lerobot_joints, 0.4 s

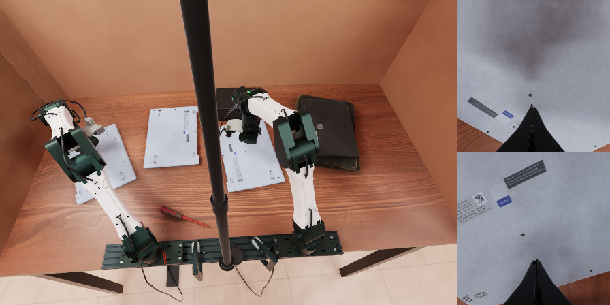R joints 21 124 101 -65 2 -53, 398 -104 73, 3 -2 -100, 96 -28 4, 0. L joints 35 141 126 -76 1 57, 388 521 62, 0 -2 -100, -37 -93 2, 0. Camera -194 -4 906, 55 -2 -84, -5 -100 -2
{"right_j1.pos": 21.5, "right_j2.pos": 124.0, "right_j3.pos": 100.5, "right_j4.pos": -64.7, "right_j5.pos": 1.7, "right_j6.pos": -53.2, "right_grip.pos": 0, "left_j1.pos": 34.8, "left_j2.pos": 140.7, "left_j3.pos": 125.6, "left_j4.pos": -75.6, "left_j5.pos": 0.9, "left_j6.pos": 57.1, "left_grip.pos": 0}

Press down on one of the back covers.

{"right_j1.pos": 21.7, "right_j2.pos": 124.2, "right_j3.pos": 99.6, "right_j4.pos": -65.0, "right_j5.pos": -0.4, "right_j6.pos": -54.5, "right_grip.pos": 0, "left_j1.pos": 33.9, "left_j2.pos": 139.6, "left_j3.pos": 122.6, "left_j4.pos": -71.3, "left_j5.pos": -0.5, "left_j6.pos": 57.1, "left_grip.pos": 0}
